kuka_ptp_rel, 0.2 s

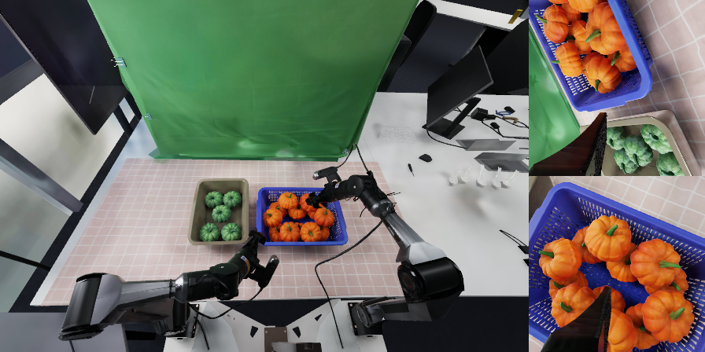R joints 11 88 -73 16 54 -20, 362 -173 184, 37 29 -88, 45 -89 -10, 97. L joints -78 67 -44 42 52 23, 171 70 164, 60 -26 -76, -64 42 -65, 97. Camera -68 57 852, 62 -3 -78, -1 -100 3

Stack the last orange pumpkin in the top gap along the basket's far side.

R: GRIP(98.3)
L: PTP_REL {A1 2.57, A2 -0.65, A3 -2.33, A4 -4.45, A5 1.25, A6 3.01}
L: GRIP(98.4)
